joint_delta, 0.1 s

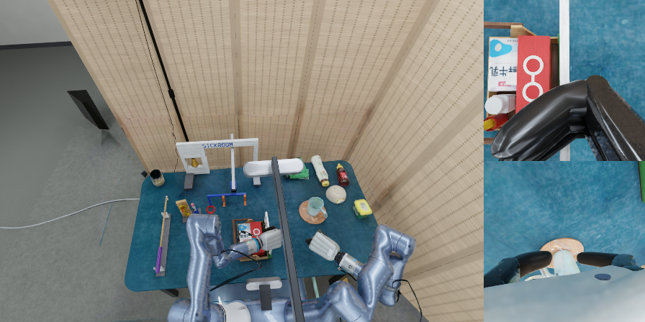R joints 46 -61 -47 -113 -102 103 -62, 273 -257 204, 42 0 -91, 44 87 20, 26, tips -6 96 115, -22 115 143, -25 79 89, -39 79 74, -58 82 68. L joints -102 -86 21 -111 52 70 66, 332 -58 152, 40 -1 -92, 3 -100 2, 9, tips 1 100 114, 23 108 140, 24 77 86, 39 75 74, 56 75 66. Camera -57 62 1249, 62 -1 -79, -5 -100 -3

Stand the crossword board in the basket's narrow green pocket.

R500500500500500500500506t500500499i500500500 L500499500502501495498491t500500500i500500500
